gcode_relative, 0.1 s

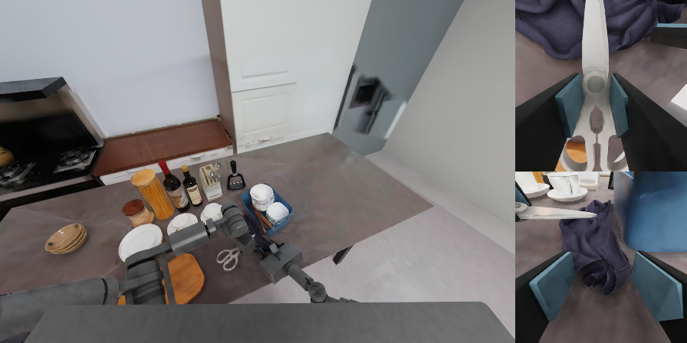R 424 -29 36, 71 49 -51, 57 -82 0, 57. L 417 85 69, 5 -4 -100, -68 -74 0, 26. Base. Camera 70 4 798, 75 1 -66, 0 -100 -1

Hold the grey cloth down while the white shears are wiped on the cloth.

T1 G91 G1 X0.0 Y0.0 Z0.0 A0.0 B0.0 C0.0 S56.2
T2 G91 G1 X0.0 Y0.0 Z0.0 A0.1 B0.0 C-0.2 S0.0
